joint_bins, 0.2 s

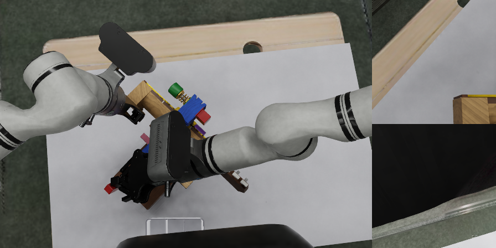R joints 71 87 -174 -101 -3 1 91, 199 130 282, -7 81 -59, 96 -11 -27, 0. L joints -50 -95 122 88 124 82 -189, 351 100 217, 14 -16 -98, -76 -65 -1, 26. Camera 147 14 1018, 19 -2 -98, -11 -99 0

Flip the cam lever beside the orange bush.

128 138 127 129 127 137 127 0 128 128 128 128 128 128 128 0
